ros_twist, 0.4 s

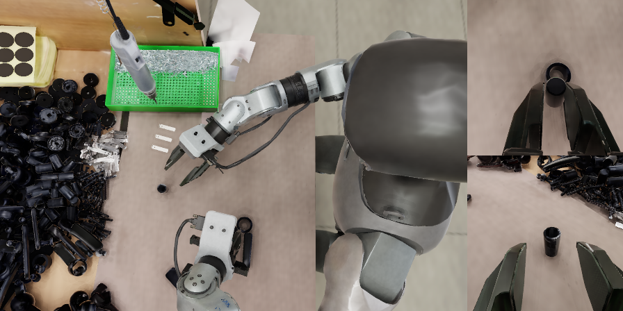R 314 65 57, 47 82 -33, 87 -49 2, 38. L 173 141 69, -14 -62 -77, -98 -3 20, 16. Camera 167 162 756, 7 -23 -97, -95 -30 0

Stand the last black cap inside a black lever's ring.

right_twist: {linear: {x: 0.010, y: 0.007, z: -0.004}, angular: {x: -0.11, y: 0.08, z: 0.01}}
right_gripper: {position: 0.039}
left_twist: {linear: {x: -0.014, y: -0.005, z: -0.010}, angular: {x: 0.23, y: -0.20, z: -0.39}}
left_gripper: {position: 0.000}
